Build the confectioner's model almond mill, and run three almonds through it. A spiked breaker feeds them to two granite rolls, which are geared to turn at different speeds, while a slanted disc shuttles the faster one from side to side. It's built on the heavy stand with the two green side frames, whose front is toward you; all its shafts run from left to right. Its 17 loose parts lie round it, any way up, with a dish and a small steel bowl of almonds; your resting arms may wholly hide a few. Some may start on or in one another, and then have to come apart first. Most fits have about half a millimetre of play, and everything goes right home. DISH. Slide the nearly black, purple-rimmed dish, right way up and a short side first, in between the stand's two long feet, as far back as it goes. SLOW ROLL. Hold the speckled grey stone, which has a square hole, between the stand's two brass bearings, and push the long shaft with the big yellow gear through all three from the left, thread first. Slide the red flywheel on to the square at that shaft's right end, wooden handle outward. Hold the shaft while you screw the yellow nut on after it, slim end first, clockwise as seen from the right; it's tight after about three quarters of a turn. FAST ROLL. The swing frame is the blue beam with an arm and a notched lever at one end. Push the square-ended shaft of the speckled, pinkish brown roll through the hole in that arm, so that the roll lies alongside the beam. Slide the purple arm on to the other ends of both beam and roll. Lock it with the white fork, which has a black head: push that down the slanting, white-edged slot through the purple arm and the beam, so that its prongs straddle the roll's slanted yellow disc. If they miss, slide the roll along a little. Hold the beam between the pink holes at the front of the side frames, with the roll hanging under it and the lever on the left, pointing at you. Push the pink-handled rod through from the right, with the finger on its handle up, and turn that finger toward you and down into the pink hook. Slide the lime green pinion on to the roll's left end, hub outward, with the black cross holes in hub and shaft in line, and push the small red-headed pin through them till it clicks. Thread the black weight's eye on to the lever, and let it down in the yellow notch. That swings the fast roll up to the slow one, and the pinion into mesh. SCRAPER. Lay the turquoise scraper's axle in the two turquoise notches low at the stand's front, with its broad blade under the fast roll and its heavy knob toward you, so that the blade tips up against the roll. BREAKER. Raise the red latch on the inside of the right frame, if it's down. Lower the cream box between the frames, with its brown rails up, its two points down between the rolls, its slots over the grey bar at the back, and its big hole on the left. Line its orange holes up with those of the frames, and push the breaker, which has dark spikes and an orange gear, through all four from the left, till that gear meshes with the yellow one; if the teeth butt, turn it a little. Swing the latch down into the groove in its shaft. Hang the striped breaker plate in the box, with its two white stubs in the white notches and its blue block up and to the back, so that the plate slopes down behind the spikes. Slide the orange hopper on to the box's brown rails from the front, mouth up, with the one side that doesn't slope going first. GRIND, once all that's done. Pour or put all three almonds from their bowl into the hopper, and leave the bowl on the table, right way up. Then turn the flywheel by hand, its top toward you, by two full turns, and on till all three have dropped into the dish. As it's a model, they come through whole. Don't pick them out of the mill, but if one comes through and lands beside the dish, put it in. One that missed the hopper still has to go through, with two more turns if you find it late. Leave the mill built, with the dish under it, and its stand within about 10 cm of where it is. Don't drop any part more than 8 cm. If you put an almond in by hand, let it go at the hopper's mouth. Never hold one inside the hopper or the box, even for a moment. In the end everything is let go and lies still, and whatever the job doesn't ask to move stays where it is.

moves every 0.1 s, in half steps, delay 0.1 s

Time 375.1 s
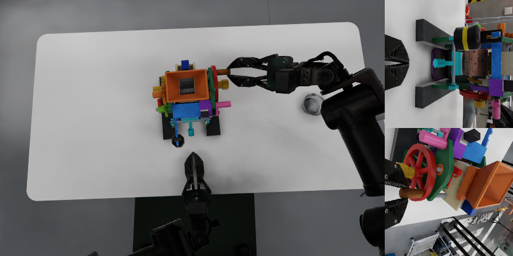C580 R521674320419554525493450586017e598632222 L495710268493529595600500508000e424662178

R503502448
R503512448
R503524450
R503532454
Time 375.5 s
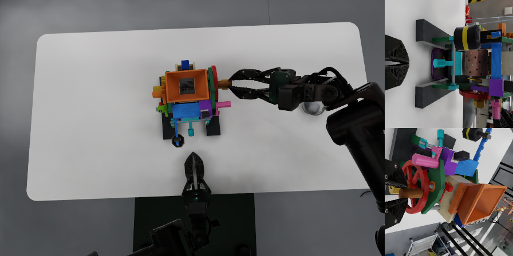C580 R521675312419553526494449586017e603632216 L495710268493529595600500508000e424662178

R502542458
R502550462
R501560472
R500568478
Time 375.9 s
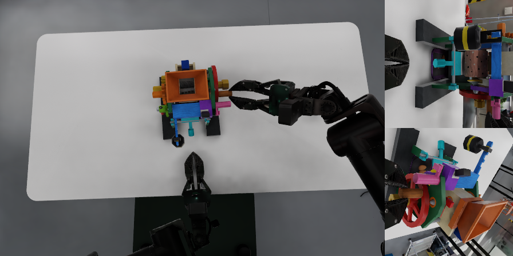C580 R522682306419553524493449586017e603634212 L495710268493529595600500508000e424662178

R499568494
R497556508
R498546520
R497540528
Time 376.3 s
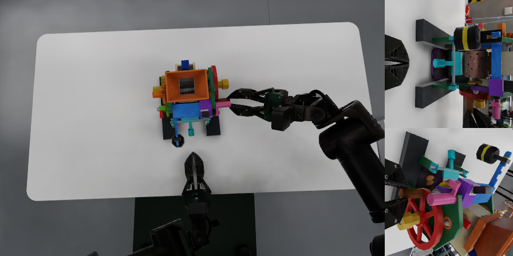C580 R522693307419554524493450586017e599637214 L495710268493529595600500508000e424662178

R496532536
R496526540
R497518546
R495510548
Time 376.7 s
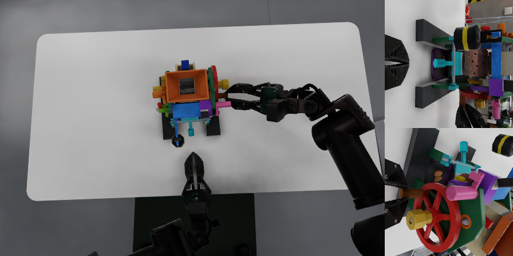C580 R521698316419554524493450586017e590638223 L495710268493529595600500508000e424662178

R497498550
R497490548
R495480546
R496472542
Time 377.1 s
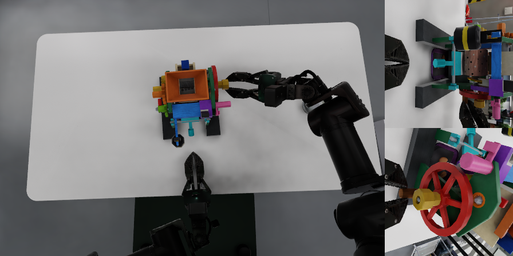C580 R521697324419554524493451587017e584636230 L495710268493529595600500508000e424662178

R497464534
R497460528
R498454518
R497450510
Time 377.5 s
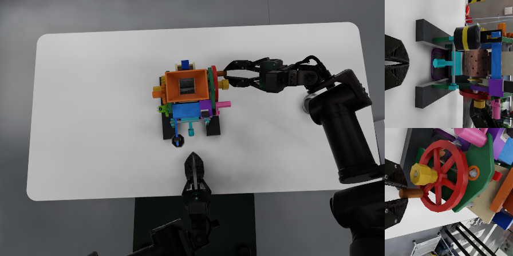C580 R520689329420554524493451587017e582633234 L495710268493529595600500508000e424662178

R498450498
R499456490
R499474492
R500492496
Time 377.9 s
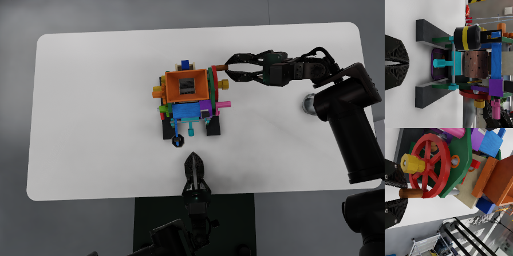C580 R520681329419554524493450586017e587632232 L495710268493529595600500508000e424662178

hold
hold
R500500498500500502514 L500500500500500500530
R500500498500500502514 L500500500500498500530
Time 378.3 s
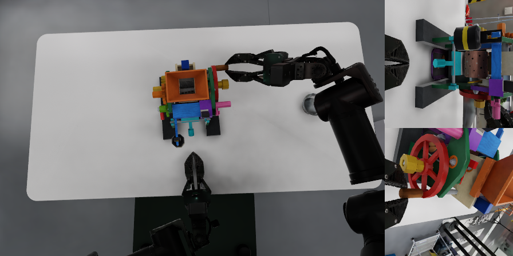C580 R520680329419553525493450586022e587632232 L495710268493529595600500508013e424663178

R500502500500500500511 L500500500500500500524
R500506498500500498505 L500500500500500500510
R500506498
R500504496
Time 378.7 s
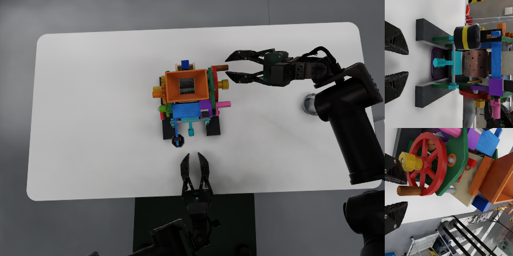C580 R520680329419553525493449586029e587632232 L495710268493529595600500508030e424663178

R502504498
R502504498
hold
hold
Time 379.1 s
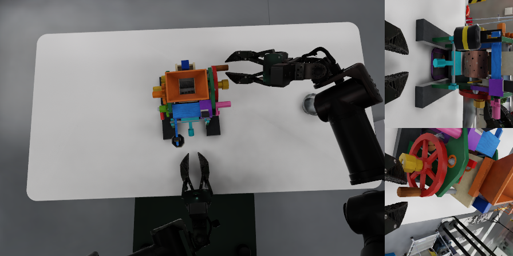C580 R520680329419553525493450586029e588632231 L495710268493529595600500508030e424663178

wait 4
R510492497
R523484494
R529480493
R525482494
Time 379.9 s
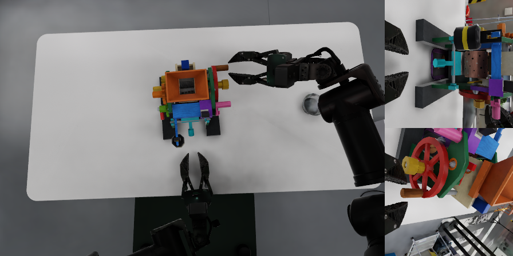C580 R524678327419554525493450586029e590632230 L495710268492529595600500508030e424663177

R519486496
R512490497 Le503500486
R512490497 Le506500484
R512490497
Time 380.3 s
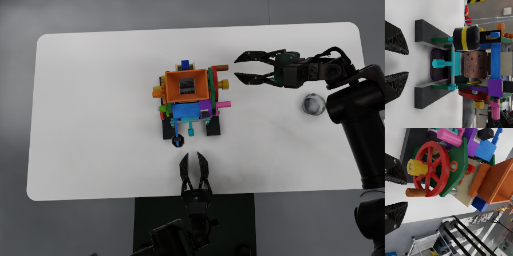C580 R526676326419554525493450586029e593631228 L494711268492529595600500508030e424663177

R512490497 L504498500
R512490497
R510492497
R506494501
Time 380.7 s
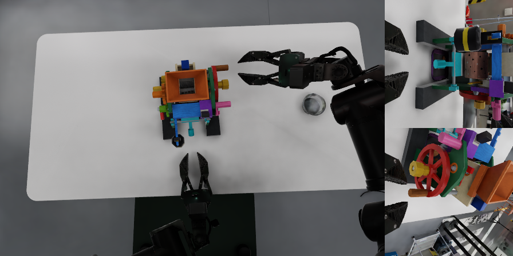C580 R529675326419554525493450586029e594630228 L495710268492529595600500508030e425663176

hold
hold
hold
hold
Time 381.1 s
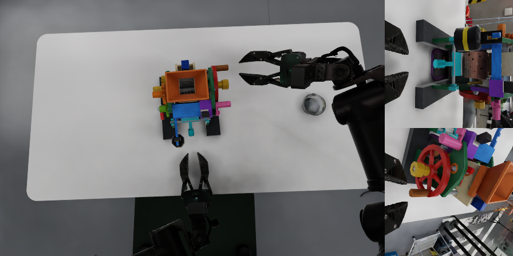C580 R529675326419554525493450586029e594630227 L495710268492529595600500508030e425663176

hold
hold
hold
hold
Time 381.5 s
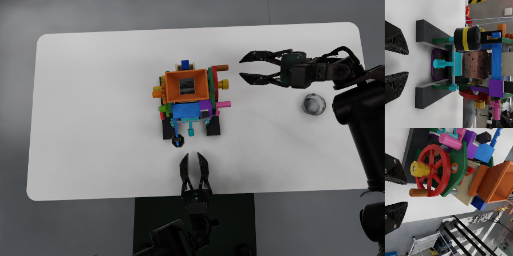C580 R529675326419554525493450586029e594630227 L495710268492529595600500508030e425663176

hold
hold
hold
hold
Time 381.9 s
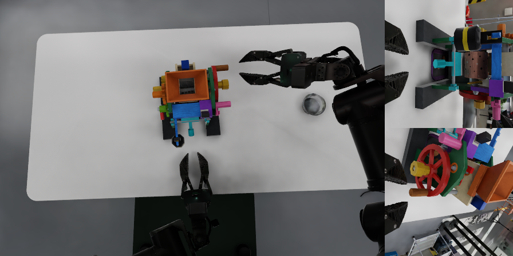C580 R529674326419554525493450586029e594630227 L495710268492529595600500508030e425663176

hold
hold
hold
hold
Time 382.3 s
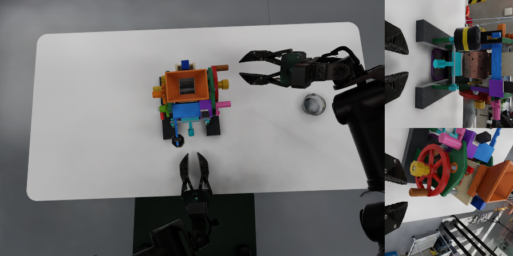C580 R529674326419554525493450586029e594630227 L495710268492529595600500508030e425663176

done
